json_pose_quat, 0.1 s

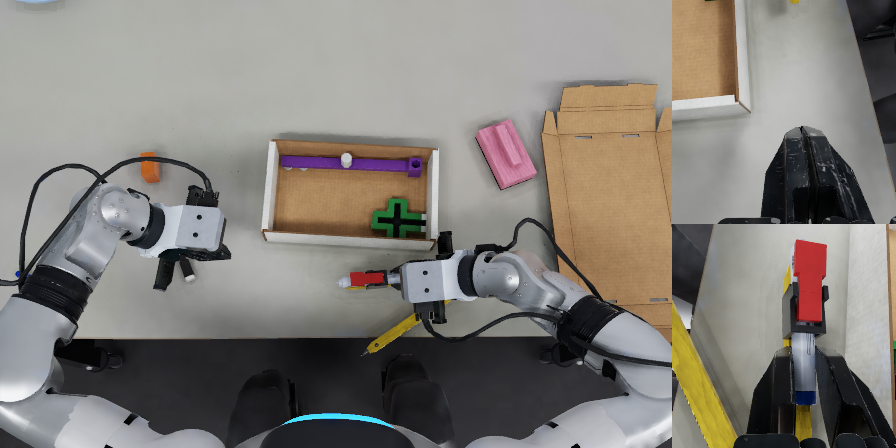R 252 -71 46, 10 71 -70, 96 11 25, 12. L 264 152 100, -7 -62 -78, -99 11 0, 0. Camera 60 6 938, 28 1 -96, 3 -100 0
{"right": {"position": [0.252, -0.071, 0.046], "rotation": [0.200, -0.577, -0.718, -0.335], "gripper": 0.012}, "left": {"position": [0.264, 0.152, 0.100], "rotation": [0.246, 0.631, -0.702, 0.221], "gripper": 0.000}}

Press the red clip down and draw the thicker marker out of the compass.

{"right": {"position": [0.255, -0.037, 0.046], "rotation": [0.173, -0.632, -0.670, -0.349], "gripper": 0.000}, "left": {"position": [0.267, 0.131, 0.100], "rotation": [0.248, 0.625, -0.707, 0.219]}}
